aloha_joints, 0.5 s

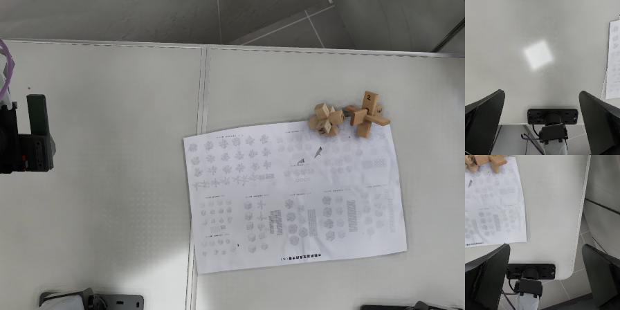R joints -11 85 110 -87 -5 -11, 273 -354 309, 47 0 -88, 2 -100 1, 87. L joints 12 86 109 -88 6 10, 272 358 303, 45 -1 -89, 0 -100 2, 87. Camera 146 42 1028, 17 1 -99, 4 -100 0
[0.211, 1.493, 1.910, -1.527, 0.108, 0.182, 1.00, -0.190, 1.482, 1.917, -1.519, -0.084, -0.190, 1.00]

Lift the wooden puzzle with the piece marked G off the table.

[0.056, 1.496, 1.831, -1.417, 0.081, 0.009, 0.62, -0.190, 1.482, 1.917, -1.519, -0.084, -0.190, 1.00]
